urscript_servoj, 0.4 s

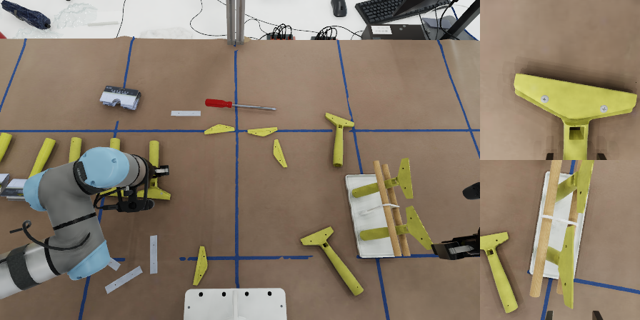R joints 26 -119 148 -78 106 62, 210 -429 225, 0 0 -100, 16 -99 0, 41. L joints -29 -109 -100 -109 -95 -255, 442 251 24, 27 1 -96, -7 100 0, 42. Camera 188 6 779, 36 -2 -93, -2 -100 2
servoj([0.4500, -2.0794, 2.5803, -1.3527, 1.8557, 1.0821]) # right
rq_move(136) # right
servoj([-0.5013, -1.9031, -1.7520, -1.9061, -1.6530, -4.4496]) # left
rq_move(133) # left

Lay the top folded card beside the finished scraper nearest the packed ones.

rq_move(138) # right
servoj([-0.5771, -1.9189, -1.8260, -1.7932, -1.7420, -4.2241]) # left
rq_move(97) # left
